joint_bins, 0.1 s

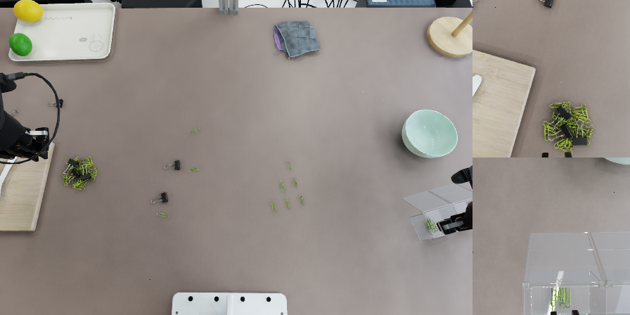R joints 32 -112 115 -52 112 52, 270 -509 63, 0 0 -100, 25 -97 0, 18. L joints -48 -94 -114 -97 -121 -68, 422 427 143, 0 0 -100, 25 -97 0, 18. Camera 181 -11 785, 34 -1 -94, -1 -100 1

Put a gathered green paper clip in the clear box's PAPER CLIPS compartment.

127 134 133 117 127 129 51 128 128 128 128 128 128 51
